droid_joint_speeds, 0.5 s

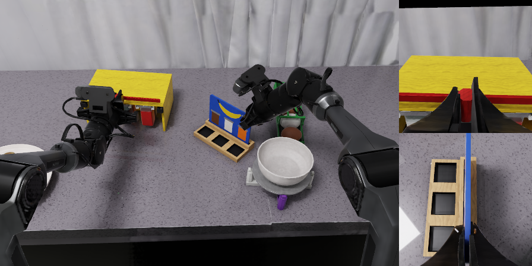R joints 11 106 -93 28 54 -48, 455 -120 103, 39 44 -81, 74 -67 0, 4. L joints -11 99 -54 -8 -34 5, 501 208 128, 99 -11 -12, -11 -99 0, 15. Camera -251 0 726, 72 0 -69, 0 -100 0

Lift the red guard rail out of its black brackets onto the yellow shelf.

[0.00, 0.00, 0.00, 0.00, 0.00, 0.00, 1.00, 0.03, 0.10, -0.25, 0.02, 0.26, 0.01, 1.00]
